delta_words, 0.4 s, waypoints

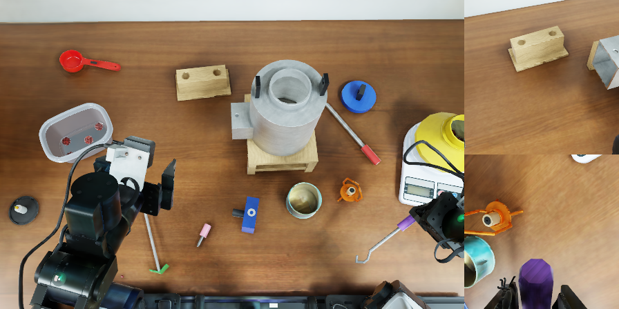R 351 736 144, -21 91 35, 70 39 -60, 15. L -151 636 224, 21 50 84, 97 1 -25, 85. Camera 898, -1 94 35, 100 1 0

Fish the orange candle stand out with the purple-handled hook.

R right 22 down 76 near 28 tipnear 24 cw 24 tipleft 7 close 15 L right 0
